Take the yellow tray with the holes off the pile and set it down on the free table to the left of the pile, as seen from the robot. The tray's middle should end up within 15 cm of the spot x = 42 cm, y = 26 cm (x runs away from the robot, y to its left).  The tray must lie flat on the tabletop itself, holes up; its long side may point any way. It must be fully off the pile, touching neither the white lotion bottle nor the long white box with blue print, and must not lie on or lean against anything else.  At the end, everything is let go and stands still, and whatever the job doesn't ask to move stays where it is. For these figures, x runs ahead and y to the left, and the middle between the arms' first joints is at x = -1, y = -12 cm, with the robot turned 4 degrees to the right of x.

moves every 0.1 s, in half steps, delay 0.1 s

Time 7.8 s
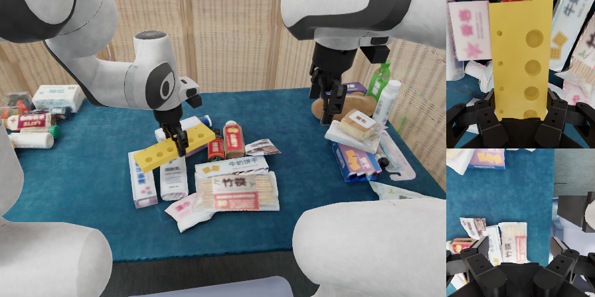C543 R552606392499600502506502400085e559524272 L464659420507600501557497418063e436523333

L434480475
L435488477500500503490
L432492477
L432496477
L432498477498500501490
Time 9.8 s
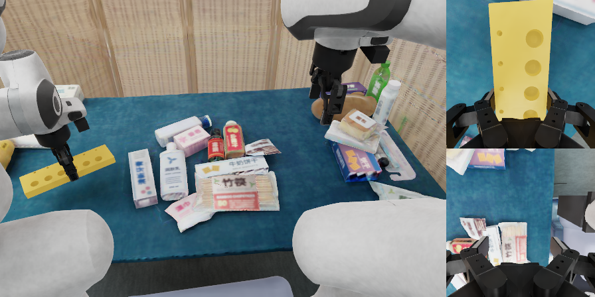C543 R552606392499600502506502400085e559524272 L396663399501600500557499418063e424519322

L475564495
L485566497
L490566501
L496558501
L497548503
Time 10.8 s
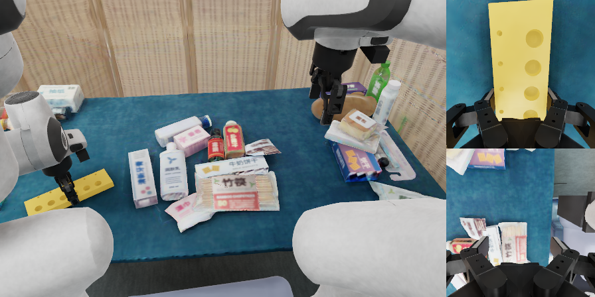C543 R552606392499600502506502400085e559524272 L391685398501600500557500418063e415529342

L500510500500500500522
L500510500500500500522
L500504500500500500515
L500480500500500500506
L502464499
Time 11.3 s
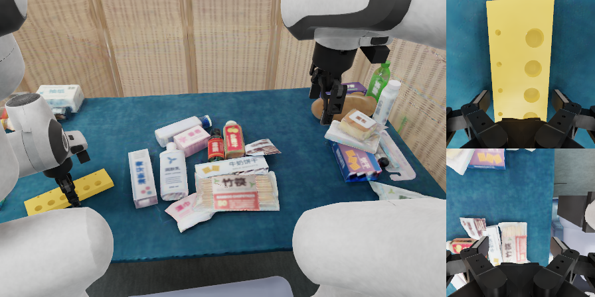C543 R552606392499600502506502400085e559524272 L391686398500600500557500418085e415529341

L500436497
L500426494
L502422496
L502426496
L502440496
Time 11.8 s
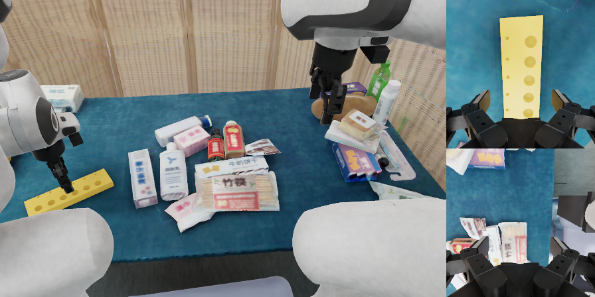C543 R552606392499600502506502400085e559524272 L391670398501600501557500418085e420522329

L500450494
L500476494
L502492496
L502504496
hold
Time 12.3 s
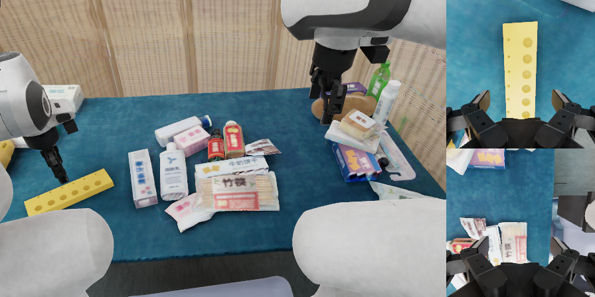C543 R552606392499600502506502400085e559524272 L391662398501600500557500418085e423519321

hold
hold
hold
hold
hold
hold
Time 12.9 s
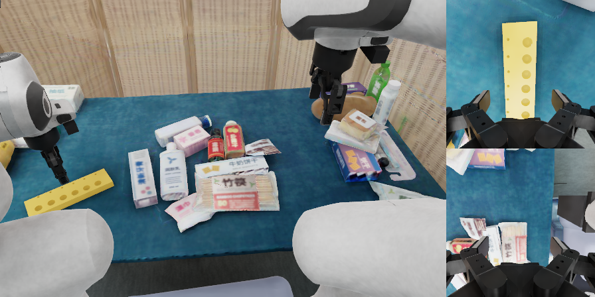C543 R552606392499600502506502400085e559524272 L391662398501600500557500418085e423519321

hold
hold
hold
hold
hold
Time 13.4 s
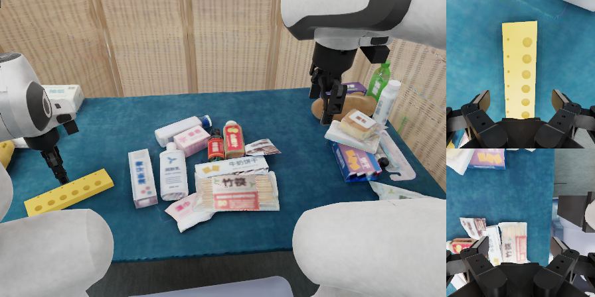C543 R552606392499600502506502400085e559524272 L391662398501600500557500418085e423519321

hold
hold
hold
hold
hold
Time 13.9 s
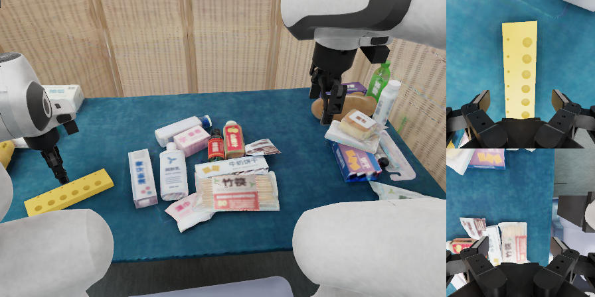C543 R552606392499600502506502400085e559524272 L391662398501600500557500418085e423519321

done
